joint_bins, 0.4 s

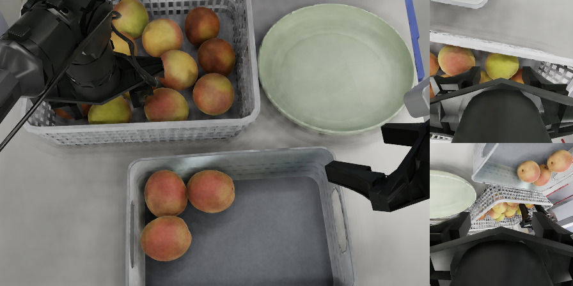R joints 2 71 -47 54 48 -59, 287 -144 169, 45 63 -63, -63 72 27, 81. L joints -21 116 -96 6 67 -37, 413 158 63, 16 4 -99, -23 97 0, 66. Camera 3 1 726, 47 2 -88, 1 -100 -2

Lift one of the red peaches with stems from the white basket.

128 128 128 128 128 128 242 128 133 129 128 126 128 198
